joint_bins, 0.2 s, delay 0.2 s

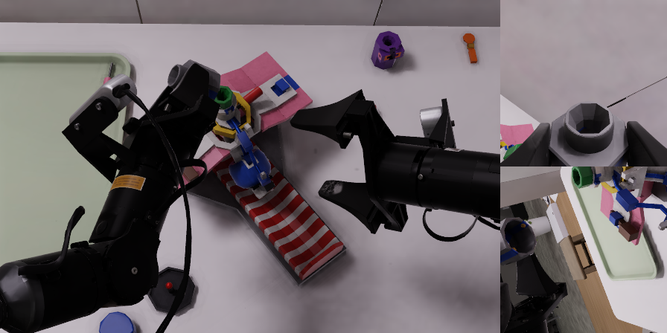R joints 19 77 -44 76 40 0, 273 -64 250, 36 81 -46, -36 -34 -87, 98. L joints -54 86 -39 -59 -51 -14, 341 77 283, 97 -22 -14, -2 -60 80, 42. Camera -28 -8 864, 43 2 -90, 2 -100 -1

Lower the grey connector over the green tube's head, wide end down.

126 120 141 137 120 92 252 130 143 116 123 129 185 80
